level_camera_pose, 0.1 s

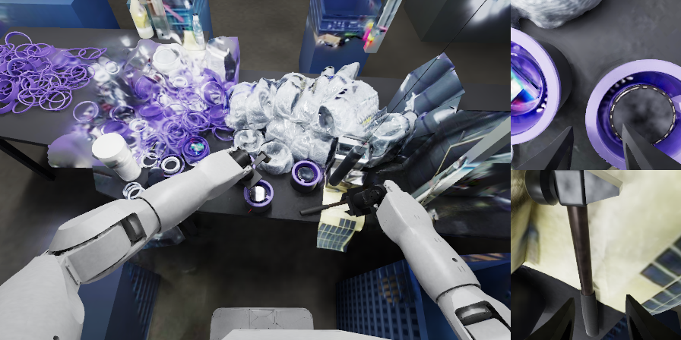R 364 915 365, -25 95 19, 24 25 -94, 40. L -3 863 444, 18 97 18, 67 1 -75, 40. Base. Head 0 60. Camera 977, 2 87 49, 100 -2 0
R591729341475595519524525406040 L499716361518597518567501425040 B500500500 E500500

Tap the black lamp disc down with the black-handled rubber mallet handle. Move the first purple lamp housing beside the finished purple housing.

R591730342475595519524525406040 L499718360518597517568500427040
